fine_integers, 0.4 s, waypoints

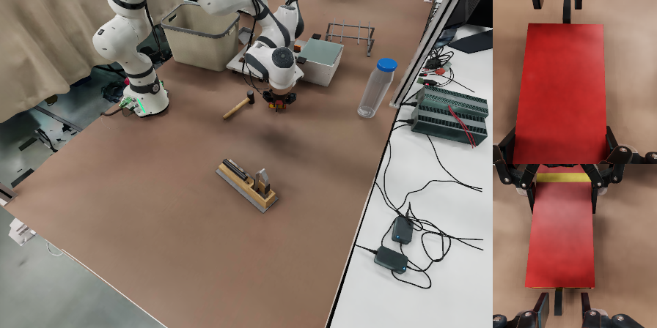R 532 -301 58, -15 40 -90, 94 35 0, 35. L 481 -179 19, 15 -40 -90, -94 -35 0, 79. Camera 862 -1147 851, -31 50 -81, 88 48 -3
53170,-30099,5781,-15719,-22675,-3521,3550,48113,-17868,1871,23327,-16178,5212,7897

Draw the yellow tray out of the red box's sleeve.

52800,-30522,4903,-15932,-22552,-3443,3617,47996,-17706,1885,23343,-16177,5146,3865
